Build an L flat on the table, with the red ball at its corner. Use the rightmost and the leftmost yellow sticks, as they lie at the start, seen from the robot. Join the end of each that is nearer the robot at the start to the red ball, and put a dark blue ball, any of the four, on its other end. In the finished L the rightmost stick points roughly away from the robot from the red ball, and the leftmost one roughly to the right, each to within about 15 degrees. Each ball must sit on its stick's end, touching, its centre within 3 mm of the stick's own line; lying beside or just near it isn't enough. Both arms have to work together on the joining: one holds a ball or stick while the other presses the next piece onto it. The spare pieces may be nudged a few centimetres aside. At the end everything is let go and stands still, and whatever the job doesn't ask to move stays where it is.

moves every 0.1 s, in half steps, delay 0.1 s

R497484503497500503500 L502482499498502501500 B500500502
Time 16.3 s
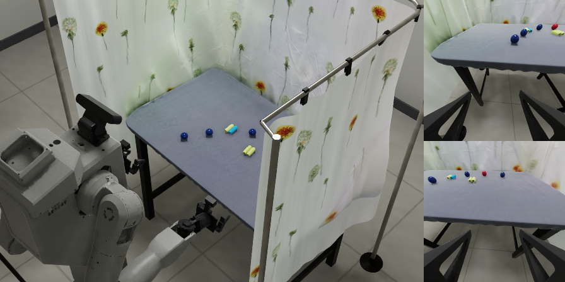C546 R507991633563534569574499433089e396983519 L415997713563538568574498433089e314983590 E500540

R494470502492498507500 L506462495495502504500
R488444510486496512500 L512430487491504508500
R483426514483496514500 L520404480491504511500
R476418524480496517500 L530390471489504512500e527520546
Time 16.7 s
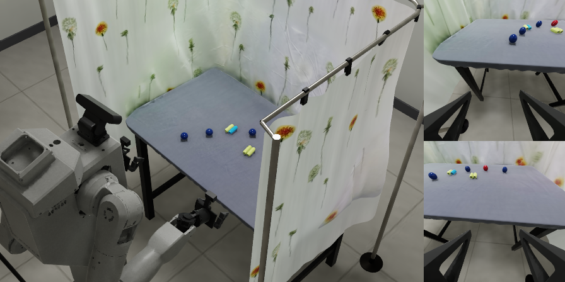C546 R505986634559545567575500434089e399985521 L415990711561546565573498432089e314984593 E500540

R469430522475496517500e720476418 L537392463488504513500e514500562
R483448523488496510500e740462389 L524430479494504508500
R467456520476492518500e844434371 L520432477494500511500
R472474511473494515500e816438388 L508458488496498511500e390470706
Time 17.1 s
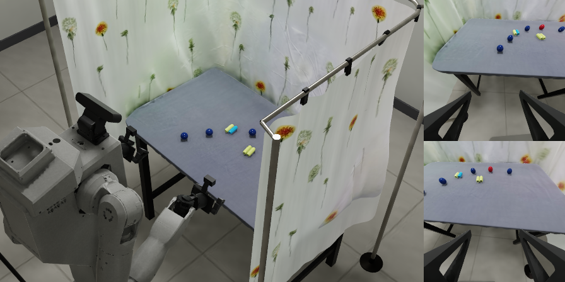C546 R502974639555553564575501434089e412986524 L421974705560553560572497431089e314985606 E500540

R452460524463490524500e835414432 L525434462489498515500e426454729
R439450527463482527500e808392450 L530408453486494520500e465440713
R445462516460484524500e756384463 L520420462489496520500e478426667
R454480505459488520500e703388472 L512448471492498518500e476418622
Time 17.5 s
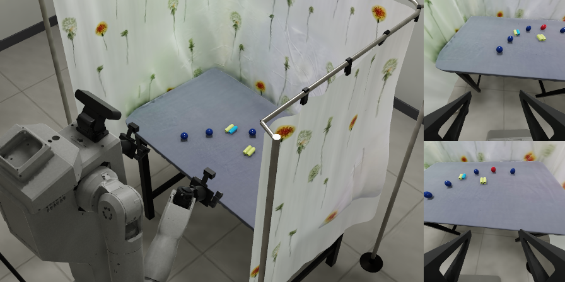C546 R499967643551557564576505436089e433980517 L424967702556559558574496433089e305980625 E500540

R465500496456494517500e647396481 L504474483496500514500e469416577
R460494503468486515500e617402491 L508454485495496512500e520444501
R477490504478490511500e564416497 L503462492497494508500
R501476502489498502500 L514466488496496501500e521448466
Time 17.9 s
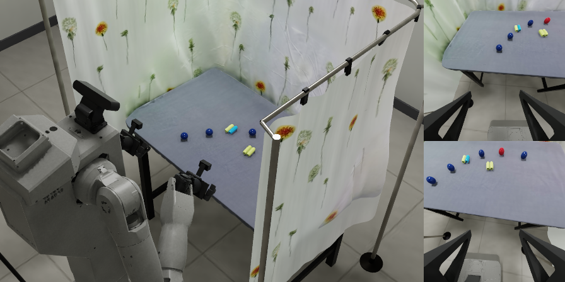C546 R491966645540573556580502440089e453966515 L424961699549565558575501434089e302968638 E500540

R504480499493504501500 L509480492e494436481
R493486501490504504500 L497488503
R481474509494498508500 L499482496497498503500
R482472510495498510500 L500480494
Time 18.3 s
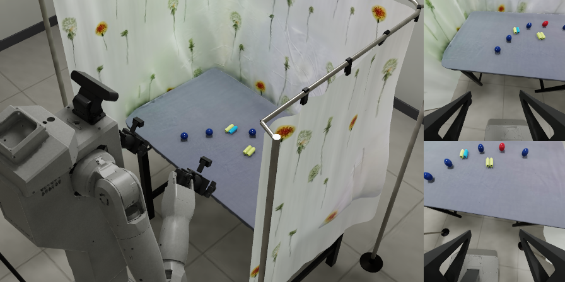C546 R491965645540576551580499439089e455956516 L426959698549566557576499435089e303959634 E500540

R490474506490500506500 L502480499
R489472509495498507500 L502480496500498503500e500438476
R487472509495498507500 L499482496e501438473
R490476506490502506500 L503484492
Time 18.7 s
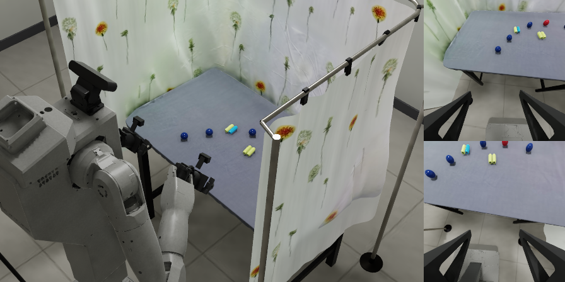C546 R489962647536580548580500440089e454947517 L426957698548567557577500436089e300948633 E500540

R485474507492498507500 L503480495
R487474509490500506500 L499482498
R494476505493502504500 L499484498e500438482
R491474505490500506500 L500488497e502438477
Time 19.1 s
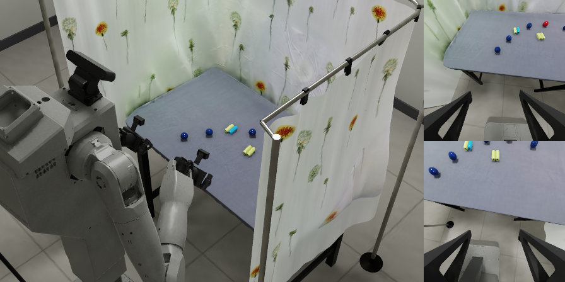C546 R487960648533583545580500441089e454938519 L427956697548567557577500436089e300938631 E500540

R482470507494496508500 L498492494
R490470506492500507500 L502486496
R497472503491502505500 L503484497
R491474505491500508500 L501490502
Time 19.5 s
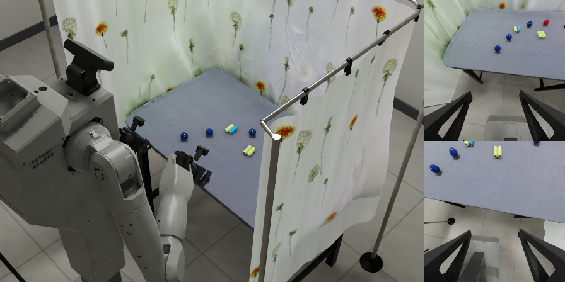C546 R485958649530586541581500441089e453928521 L426956696547568557577500436089e299928628 E500540

R490470506492498507500 Le504438483
R491472505492500507500 Le506440482
R493472504494500505500 L499504496
R490474506492498507500 L500506494
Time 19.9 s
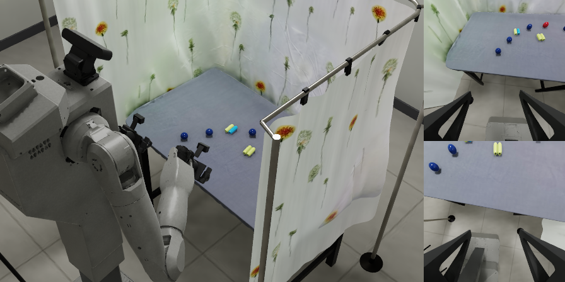C546 R485955650528589537581499441089e454919524 L426954697547567557577500436089e299918627 E500540

R490474506495498507500 L500506497
R497476503 L498506501
R499486498 L501510502
R496494498 L500512500
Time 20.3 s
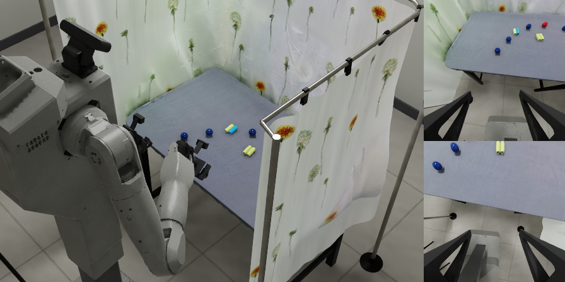C546 R483952651525590535581500442089e454913525 L426953697547567557577500436089e299912627 E500540

R496496498 L500510500
R496496498 L502504499
R497496500
R499496498
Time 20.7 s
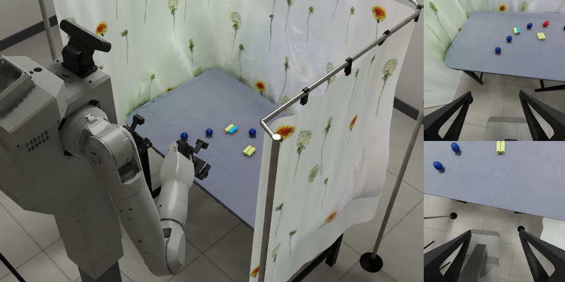C546 R483952651525590535581500442089e454913525 L426955697547567557577500436089e300912627 E500540

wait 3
R500496500
hold
L500496500
hold
B505499500
B510499500
B514498500
B518498500
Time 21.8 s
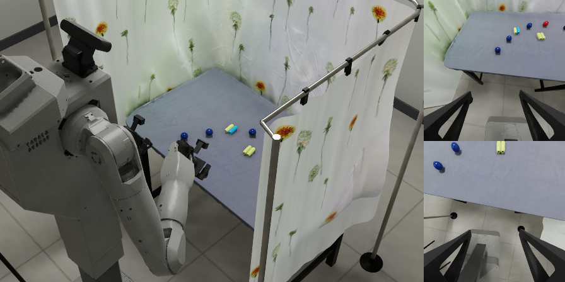C546 R483952651525590535582500442089e455913526 L427955697547567557577500436089e300912627 E500540

R500496500 B519497500
L500496500 B520497500
B520497500
R500496500 B520497500
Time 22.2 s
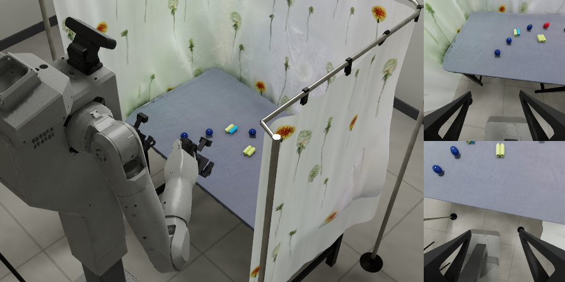C546 R487952655525590535582500442089e458913529 L430955701547567557577500436089e303912630 E500540

B520497500
B520497500
R500496500 B520497500
B520497500
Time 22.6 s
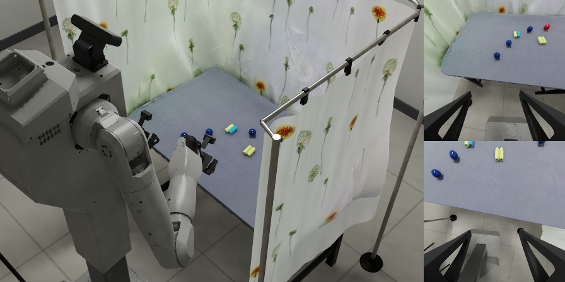C546 R490952658525590535582500442089e462913532 L434955704547567557577500436089e307912634 E500540

R500496500 B520497500
B520496500
B520496500
B519496500
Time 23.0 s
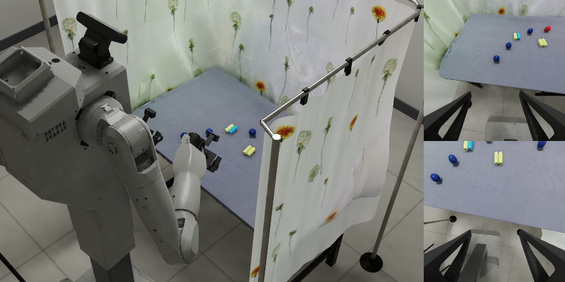C546 R494952661525590535581500442089e465913536 L437955707547567557577500436089e311912637 E500540

B519497500
R500496500 B519497500
B520497500
B520497500
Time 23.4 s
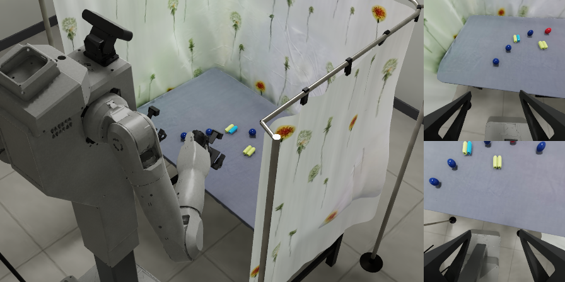C546 R497952664525590535581500442089e469913539 L441955710547567557577500436089e314912640 E500540

B520497500
B520497500
R500496500 B520497500
R500496500 B520497500
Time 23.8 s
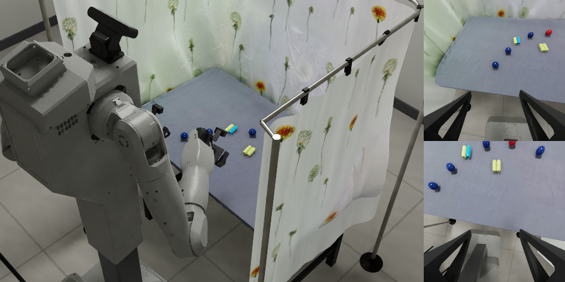C546 R501952668525590535581500442089e473913542 L445955714547567557577500436089e318912644 E500540

B520497500
R500496500 B520497500
B520497500
R500496500 B520497500
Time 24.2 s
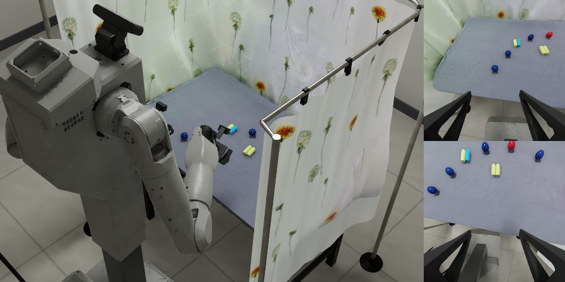C546 R505952671525590535581500442089e476913545 L448955717547567557577500436089e321912647 E500540

R500496500 B519496500
R500496500 B519496500
R500496500 B519496500
R500496500 B520497500
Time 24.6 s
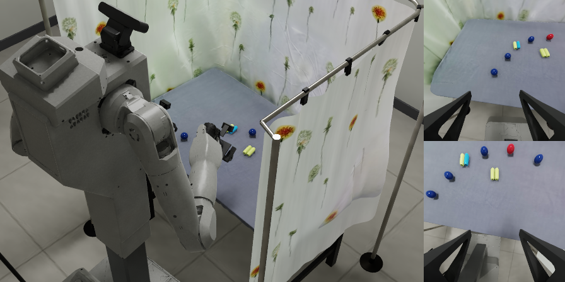C546 R508952674525590535581500442089e480913549 L452955720547567557577500436089e325912650 E500540

R500496500 B520497500
R500496500 B520497500
R500496500 B520497500
R500496500 B520497500
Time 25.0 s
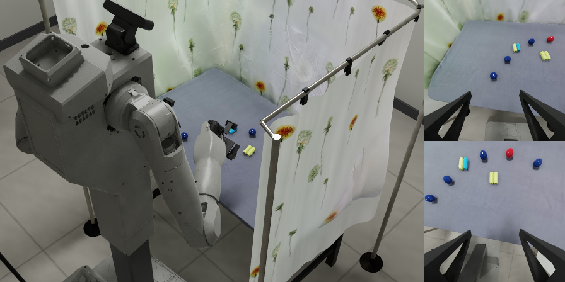C546 R512952678525590535581500442089e483913552 L455955724547567557577500436089e329912653 E500540

R500496500 B520497500
R500496500 B520497500
R500496500 B520497500
R500496500 B520497500
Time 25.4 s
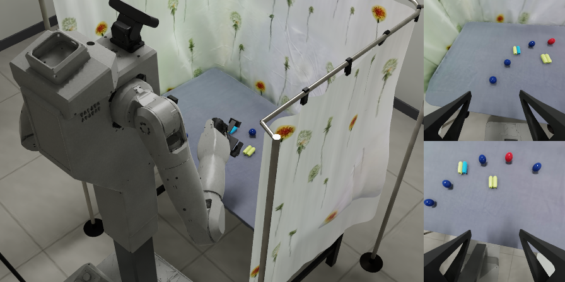C546 R516952681525590535581500442089e487913555 L459955727547567557577500436089e332912657 E500540

B520497500
R500496500 B520497500
B519497500
R500496500 B519496500
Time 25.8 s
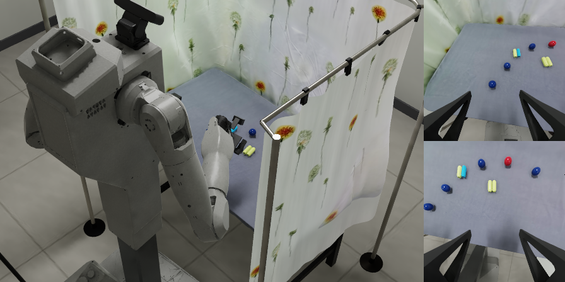C546 R519952684525590535581500442089e491913559 L463955730547567557577500436089e336912660 E500540

R500496500 B519496500
R500496500 B520496500
R500496500 B520497500
R501496502 B520497500
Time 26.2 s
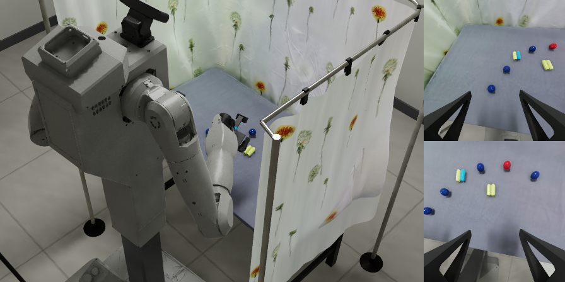C546 R523952687525590535581500442089e494913562 L466955733547567557577500436089e340912663 E500540

R500496500 B520497500
R500496500 B520497500
R500496500 B520497500
R500496500 B520497500
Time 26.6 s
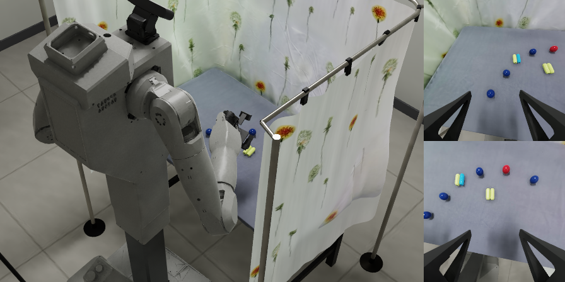C546 R526952691525590535581500442089e498913565 L470955737547567557577500436089e343912667 E500540

R501496502 B520497500
B520497500
R500496500 B520497500
R500496500 B520497500
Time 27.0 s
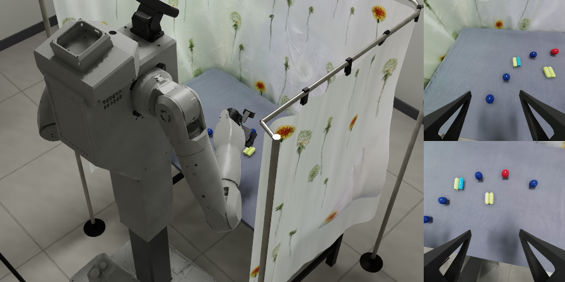C546 R530952694525590535581500442089e502913568 L474955740547567557577500436089e347912670 E500540

B519497500
B519497500
R500496500 B514497500
R500496500 B510498500
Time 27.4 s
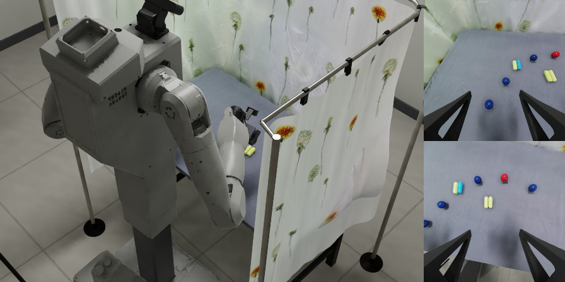C546 R534952697525590535581500442089e505913571 L477955743547567557577500436089e350912673 E500540

R500496500 B506498500
R500496500
hold
R500496500
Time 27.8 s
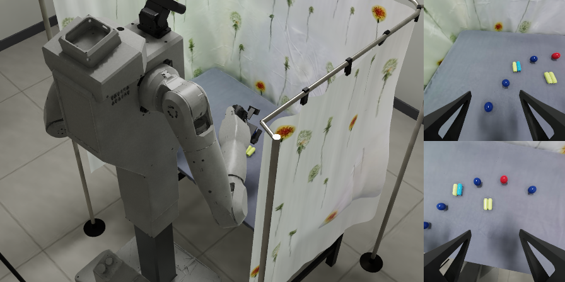C546 R535952698525590535581500442089e506913573 L478955744547567557577500436089e352912674 E500542

R500496500
R500496500 E500586
R500496500 E500586
R500496500 E500540
R500496500
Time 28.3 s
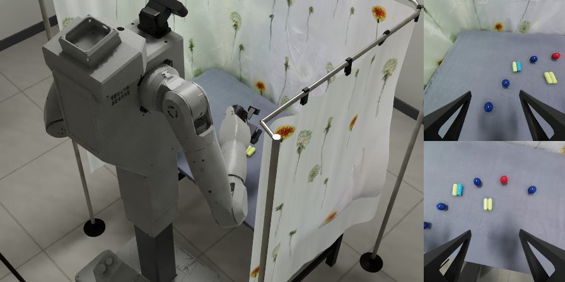C546 R535952698525590535581500442089e506913573 L478955744547567557577500436089e352912674 E500556

hold
R500496500
R495500515501500502500
R492506531500502503500
R488514553501502504500
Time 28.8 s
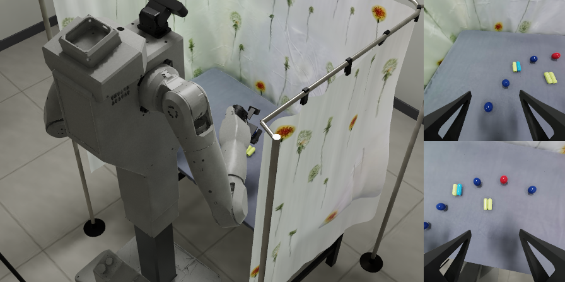C546 R535953699524590535581501442089e506913574 L478955744547567557577500436089e352912674 E500557

R479516568502502509500
R483512560502502506500
R487512561502502506460
R485518566502502506460e520500557
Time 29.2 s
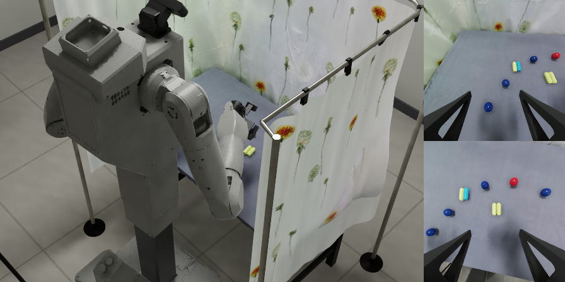C546 R532957710521591535581504441082e504916585 L478955744547567557577500436089e352912674 E500557

R485518568504504507467e527496559
R486514570504502507468
R496516569502504506480
R485520571502504506492
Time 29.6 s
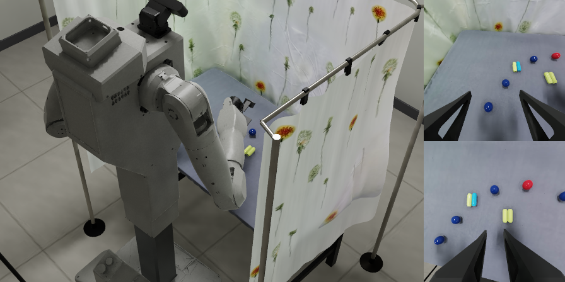C546 R529962722517592536579509439026e507917595 L478955744547567557577500436089e352912674 E500557

R475522572504502507500e515492563
R478524572502502509500e521488564
R491522569501502507500
R502524567503504503500
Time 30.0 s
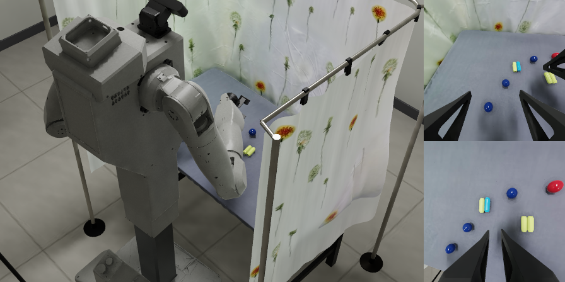C546 R523969735512592537578515439021e507916607 L478955744547567557577500436089e352912674 E500557

R487528567504502505500
R480530557502502506500
R487520540e508486540
R493516532500502503500e515486532
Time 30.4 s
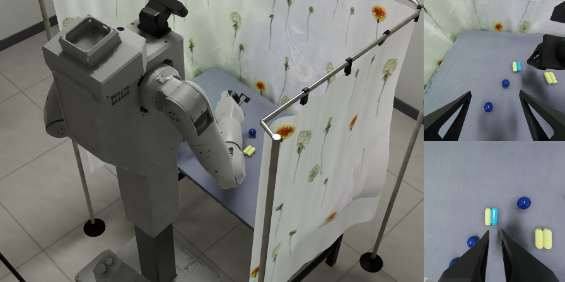C546 R522975746510592538576518437021e507915618 L478955744547567557577500436089e352912674 E500557

R501514528
R508514522
R497512518501500502500
R490508516
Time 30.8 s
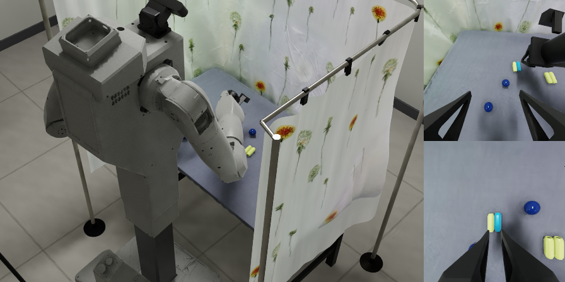C546 R522979751509592538575519437021e508914623 L478955744547567557577500436089e352912674 E500557

R492506515
R498504513
R499506511e512490514
R496508511501502502500e513490512
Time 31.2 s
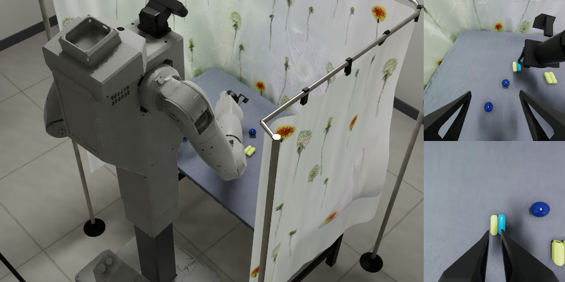C546 R520982753509592538575519437021e508913626 L478955744547567557577500436089e352912674 E500557

R502504509
R510500502
R506496500
R503496500
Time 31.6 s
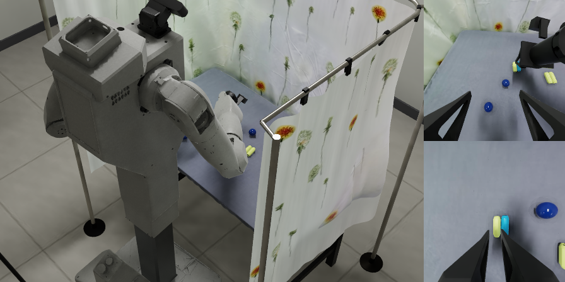C546 R519983754508592538575520437021e509912627 L478955744547567557577500436089e352912674 E500557

R503496500
R503496500
R503496500
R503496500
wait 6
R498504501
R497514503
R497526503
R494532502
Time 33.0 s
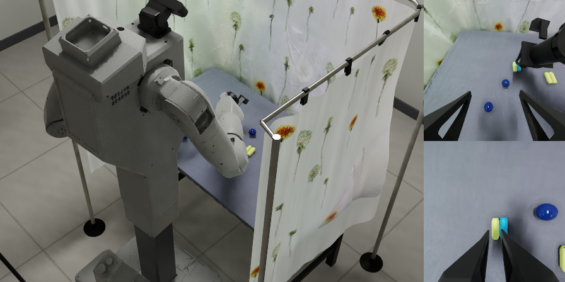C546 R520985754508592539574521436022e509912628 L478955744547567557577500436089e352912674 E500557

R488528505
R488522505
R487512500
R488508495
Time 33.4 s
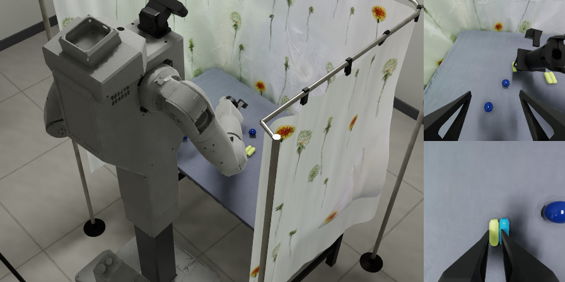C546 R519991755508592539574521436022e509912629 L478955744547567557577500436089e352912674 E500557

R487510491
R485510489
R489512491
R493512495
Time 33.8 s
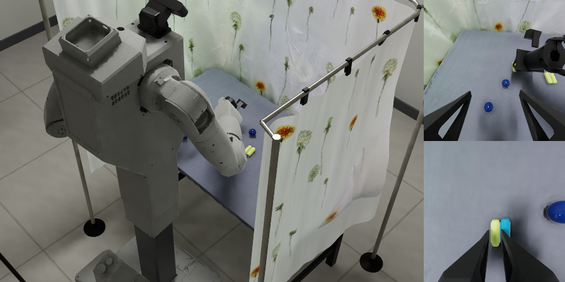C546 R518991755508591540574522436022e508912629 L478955744547567557577500436089e352912674 E500557

R500510500497500500505
R505506506
R502500509
R501498510
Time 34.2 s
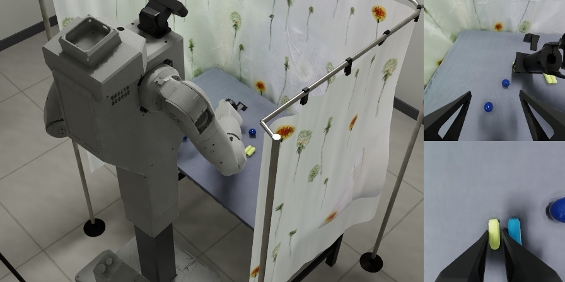C546 R519994754508592538574521436025e508912630 L478955744547567557577500436089e352912674 E500557

R498500507
R495500504499498498481
R494498502499498498481
R493498501500498500488
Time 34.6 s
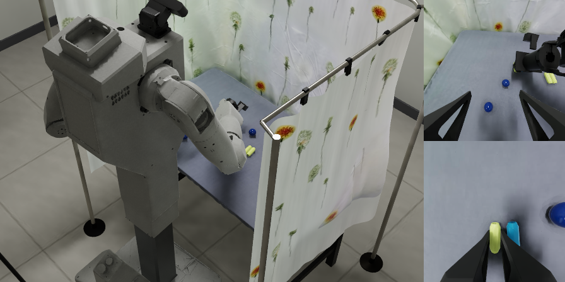C546 R520994755508592538574520436019e508912631 L478955744547567557577500436089e352912674 E500557

R493498501500498500488
R494498502500500500488
R496498501
R496498501
hold
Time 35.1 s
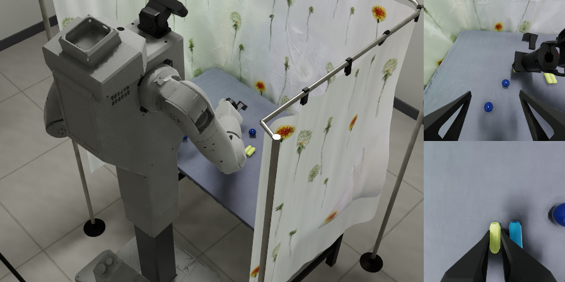C546 R519994755508592539574520436019e508912631 L478955744547567557577500436089e352912674 E500557

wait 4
R500496500
hold
R500496500
R500496500
hold
R500484500
R500470500
R499452498507498502490 L503500500498502501500
R500442494514496504490 L506502500
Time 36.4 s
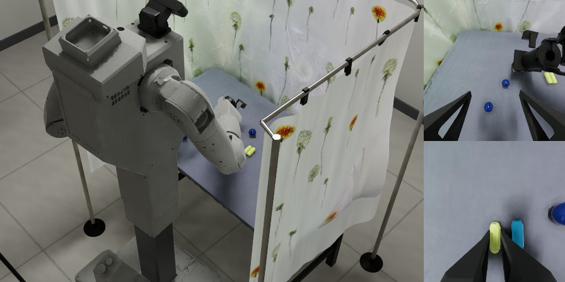C546 R518990756508591540575521437019e508912630 L478955744547567557577500436089e352912675 E500557

R507446481521494506490 L522520504500510500500
R508454469526492509490 L536534508500516500500
R508466464525492507490 L543546516500520500465
R511476461522494504490 L541548523503522500465
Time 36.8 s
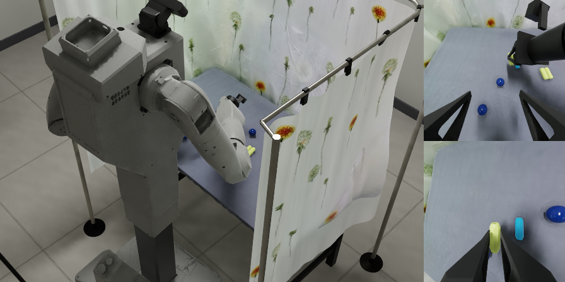C546 R517980755500584554576535446019e513913619 L484962742552568551571498430082e354913678 E500557

R509478468520494504490 L538546523503520500479
R505476469521494506490 L534552518503520500500e526500539
R507476468522494504490 L531556518503520500500
R507480465520494504490 L526556515501516502500
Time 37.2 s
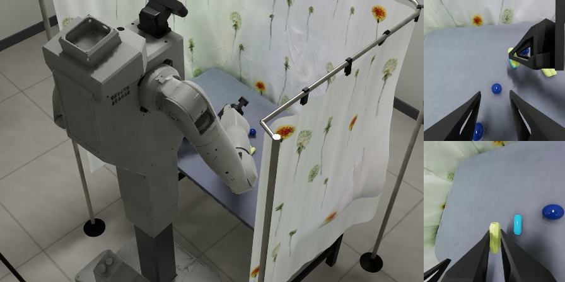C546 R517974750493574567577547456019e518913607 L491973745560567543559499420053e358913687 E500557

R507482457524492506490 L520546511500512500500
R506476452531490508490 L514538517503510500500
R508482442529492506490e511488421 L505522512503506500500
R509492440524494506490e504488428 L501506507
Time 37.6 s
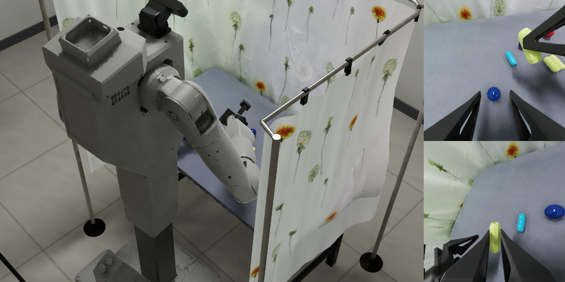C546 R517969744485558580576559472019e521911595 L495983746563568538552499415053e362914692 E500557

R502498459514496504490 L501494507
R498506467510496502490 L501494504
R499504474511496504490 L500494503
R502506475508498503490 L500496503
